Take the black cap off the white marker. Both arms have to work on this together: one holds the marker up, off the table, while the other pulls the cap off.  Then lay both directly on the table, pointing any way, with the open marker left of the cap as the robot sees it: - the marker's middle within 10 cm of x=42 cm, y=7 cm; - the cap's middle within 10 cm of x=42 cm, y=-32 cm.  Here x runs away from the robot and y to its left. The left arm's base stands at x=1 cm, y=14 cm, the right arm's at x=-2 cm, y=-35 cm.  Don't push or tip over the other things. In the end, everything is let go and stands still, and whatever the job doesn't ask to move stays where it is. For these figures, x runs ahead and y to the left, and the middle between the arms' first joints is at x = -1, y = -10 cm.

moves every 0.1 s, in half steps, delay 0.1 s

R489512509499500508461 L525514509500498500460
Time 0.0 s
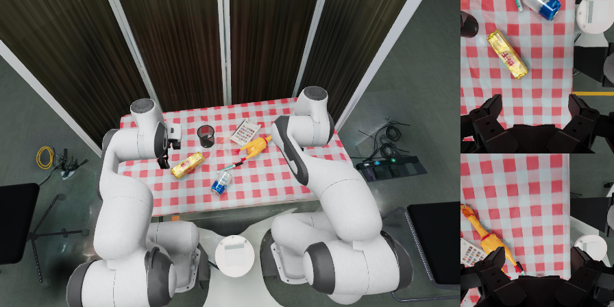C562 R557737385498600501502501400085e563654266 L431738376500600500507500400085e440655258

R478526520499498514461 L550528519500494500460
R473536527498498518465 L566536527500494502460
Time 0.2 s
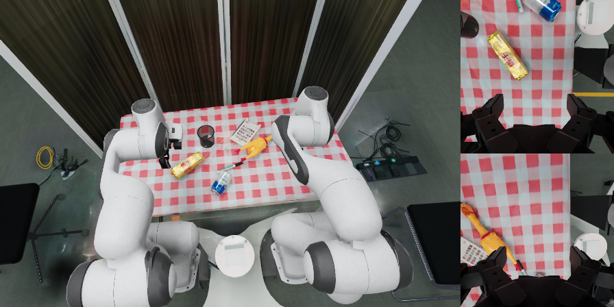C562 R556738386495600500502501400076e563654268 L434739377500600500508500400077e440654259

R477530524498498518474 L562536526500492502464
R480522518500498518483 L558532524500490500474
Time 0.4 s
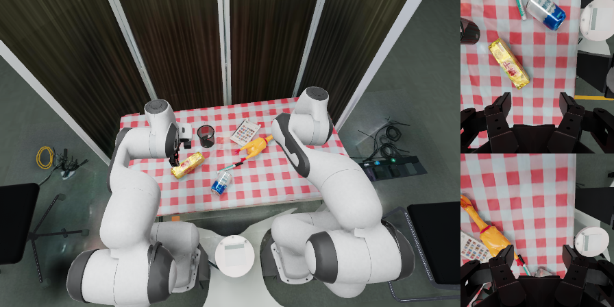C562 R553742389489599499503500400058e565652272 L441743380499600500511500401058e440653263

R480520518500498518492 L560532524500490500483
R480522518500498518500 L560534524500490500493
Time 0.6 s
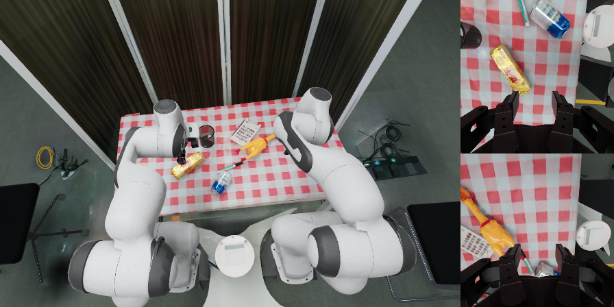C562 R552743390484599499503500400046e565651274 L445746381499600500514500401044e440652265

R480522518498498520500 L560534526500488500500
R484518516498498520500 L560536524500488500500
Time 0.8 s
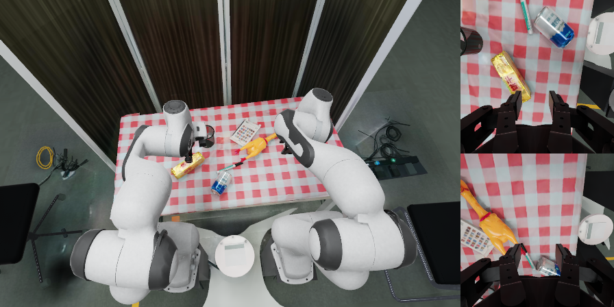C562 R549746392476597499504500400046e567650278 L453750384499600500518500402036e441650271

R482518518498498518500 L560536524500488502500
R482520518500498518500 L560538524500488502500
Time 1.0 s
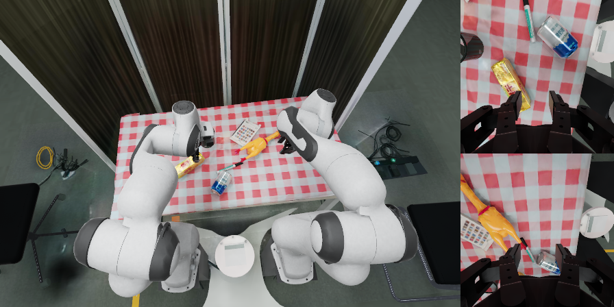C562 R548748393469595498505499400046e568649281 L459754386498600500523500403036e442648276

R482518516500498518500 L558538524500490502500
R484518516500498518500 L556540524500490500500
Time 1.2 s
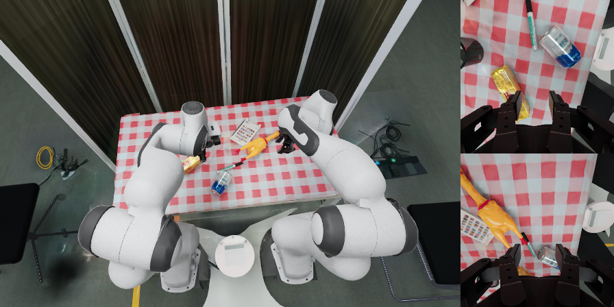C562 R546750395465594497506499400046e568649284 L463757388498600499526500403036e442648280

R484518516498498518500 L556540524500488500500
R482518518498498518500 L556540524500488502500
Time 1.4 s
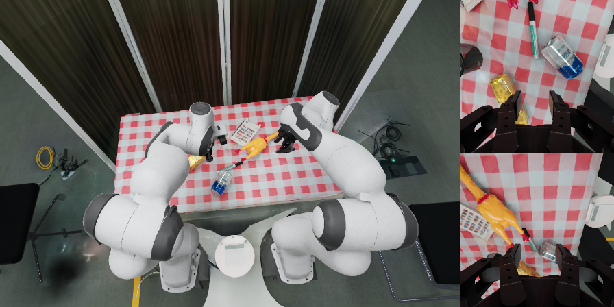C562 R545752396459591497506500400046e569648287 L469761390498600499529500404036e443647286

R484518518498498518500 L554544522500490502500
R482518518500498520500 L552546523500492502500
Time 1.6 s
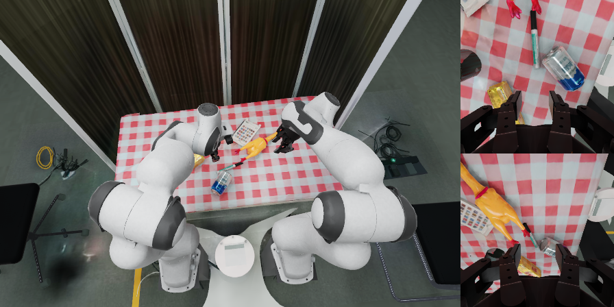C562 R543754398452587496507499400046e569647292 L476766393497600499535500406036e444647294

R482518516500498520500 L548546523500492500500
R484520516498498518500 L548548523500494500500
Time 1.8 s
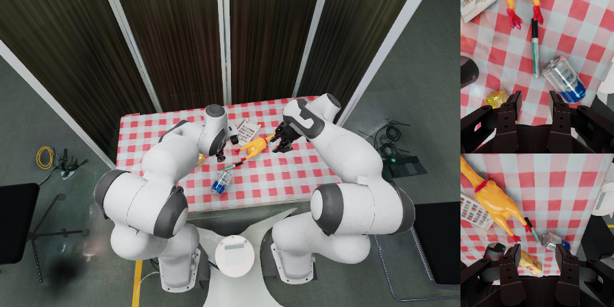C562 R541756399446584495508500400046e569647296 L481771395497600499537500407036e445647301

R482520518498498518500 L546552521
R480520520498498518500 L542554518500496502500
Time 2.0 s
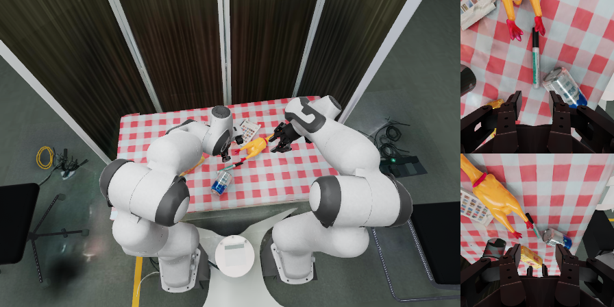C562 R539758401441580494508499400046e569647301 L486776397497600498539500408036e446648309

R489512513499498512500 L527532513
R491510511499498510500 L519528510
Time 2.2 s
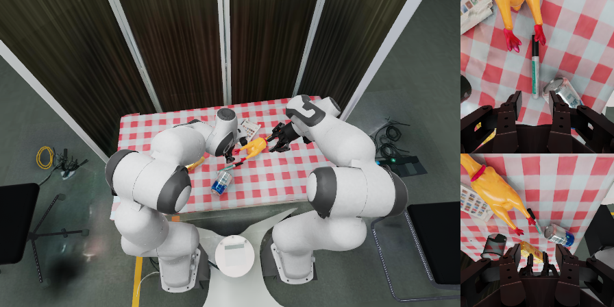C562 R538760402437577494509499400046e568647305 L489781398497600498540499408036e446649314

R489508511501500510500 L515528508
R487516513499500510500 L521540508
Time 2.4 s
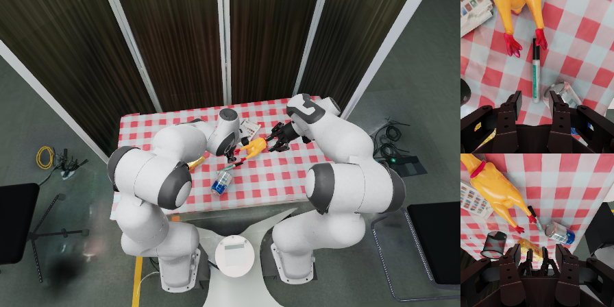C562 R537761403434575493510500400046e568647308 L491784399496600498540500409036e446650319

R491512509 L515526508
R491506509499498506500 L505514507
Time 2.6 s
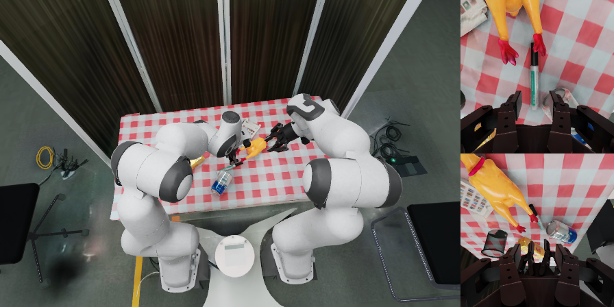C562 R535762404432573493510499400046e567647311 L494788399497600498540499409036e446652323

R493506507501500506500 L502514502
R493512507499500506500 L504522500
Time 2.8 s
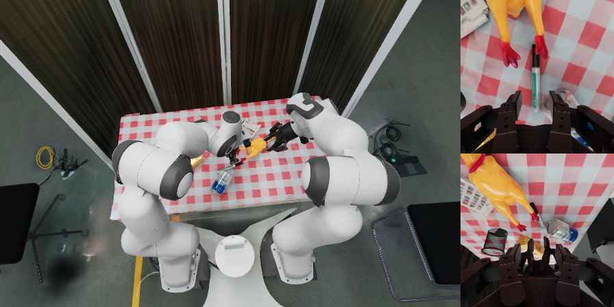C562 R535763405430571493510500400046e566647313 L494789400496600498540500409036e446652324

R493510507 L504522502
R493506509500500504500 L504516504
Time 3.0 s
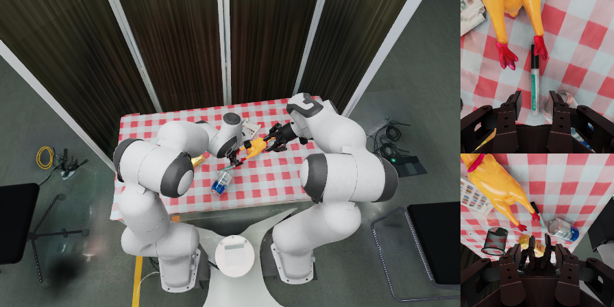C562 R534764405429571493510500400046e566647314 L494791400496600498540500409036e447653326

R495506508 L506512503
R495508506500500504500 L506514503
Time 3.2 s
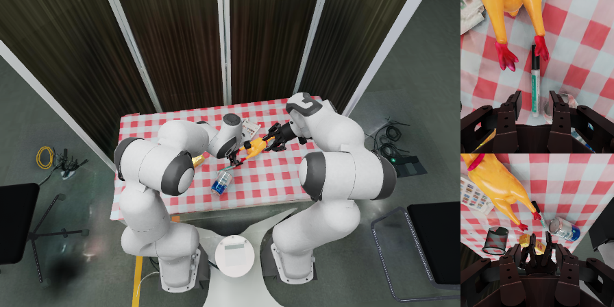C562 R533764406429570493510500400046e565648316 L494792400496600498540500409036e447654327

R495506506500498504500 L504514502
R495502506 L502508504
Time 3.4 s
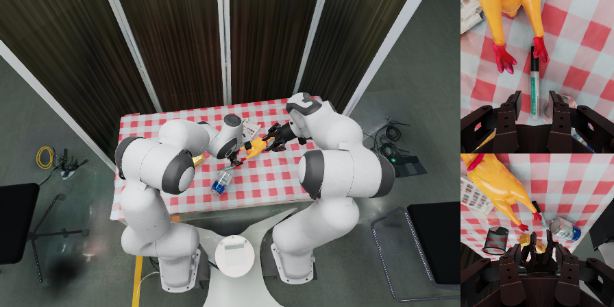C562 R533765406428569492510500401046e565648318 L494794400496600498540500409036e447654328

L502504502
hold
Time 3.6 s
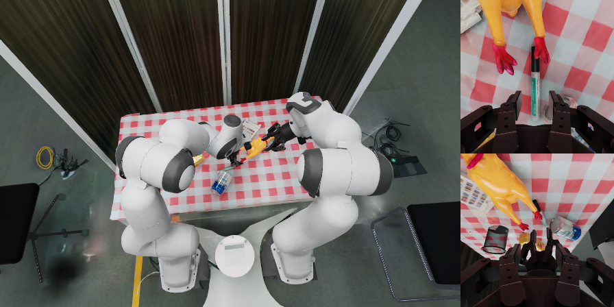C562 R533765407427568492511500401046e565648319 L494794400496600498540500409036e447655329

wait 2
L502516500
L500532500500500498500
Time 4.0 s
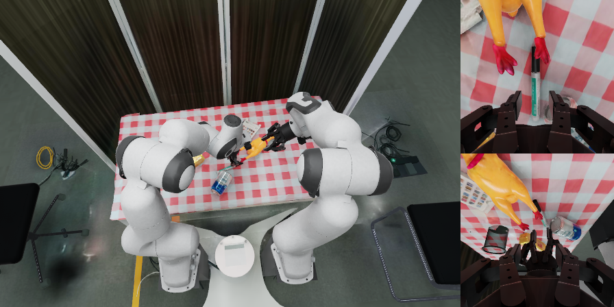C562 R532765407427568492511500401046e565648319 L494795400496600498540500409036e447655330

L500546500
L498544502502500496500
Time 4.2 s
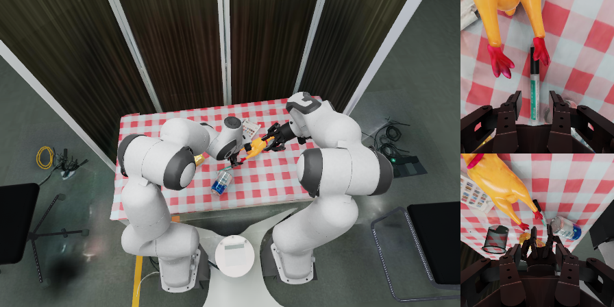C562 R532765407427568492511500401046e565648319 L495799400497600498540499409036e447656332

L500532502
L502526500
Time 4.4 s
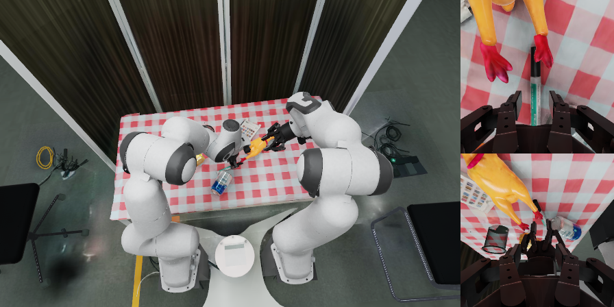C562 R532765407427568492511500401046e565648319 L494802400498600498540499409036e447658335

L500522500
L502520502
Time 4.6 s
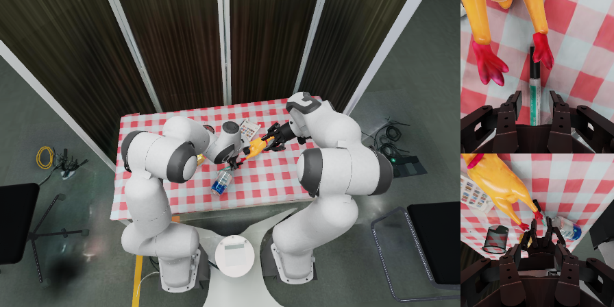C562 R532765407427568492511500401046e565648319 L494805400498600499540500409036e447659337

L500516502
L500514502
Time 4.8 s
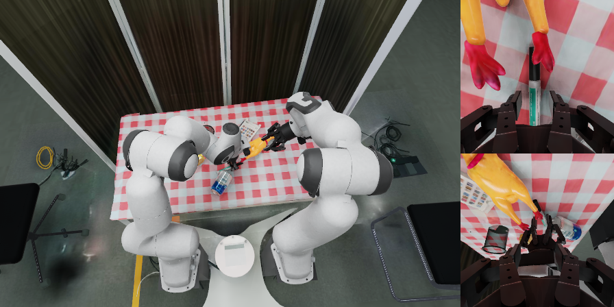C562 R532765407427568492511500401046e565648319 L494807400498600499540500409036e448660338

L502514502
L502514502
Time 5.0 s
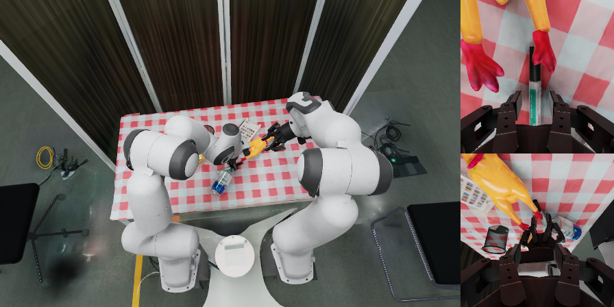C562 R532765407427568492511500401046e565648319 L494809400498600499540500409036e448661339

L502510502500500500464
L500506502500500500464
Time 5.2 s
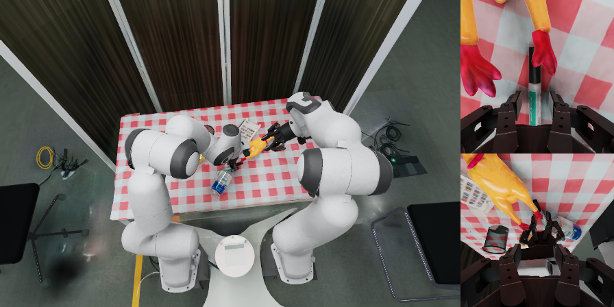C562 R532765407427568492511500401046e565648319 L494810400498600499540500408035e448661340

L500502502500500500467
L502500502500500500477
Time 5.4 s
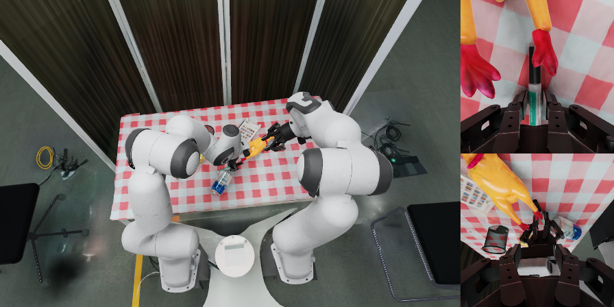C562 R532765407427568492511500401046e565648319 L494810400498600499540500408023e448662341

L502500502500500500485
L500500500500500500485
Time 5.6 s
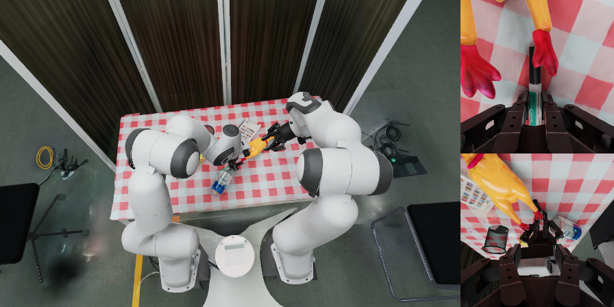C562 R532765407427568492511500401046e565648319 L494810400498600499540500408015e448662341

L500500500500500500485
hold
R478504498 L488484503500506500490
R454506495 L473466505500512500490
R433514491 L459448506500520500490
